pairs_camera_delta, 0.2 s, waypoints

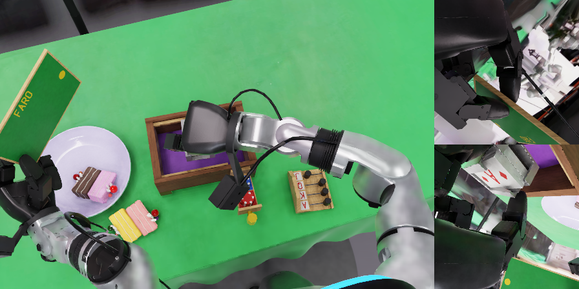R -36 2 697, -18 6 98, -98 1 -18, 54, tips 12 47 133, 10 112 129, -32 41 64. L -303 17 593, 33 -84 -43, 87 45 -20, 5, tips 7 -79 119, 7 -90 127, -39 -44 57. Camera 771, 0 -40 -92

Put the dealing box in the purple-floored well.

R: position x=-11 y=-5 z=-5 rotation rx=+0.5 ry=-2.7 rz=-1.6 grip=-18 | L: position x=+0 y=+0 z=+0 grip=-5 index index_x=+0 index_y=-1 index_z=+0
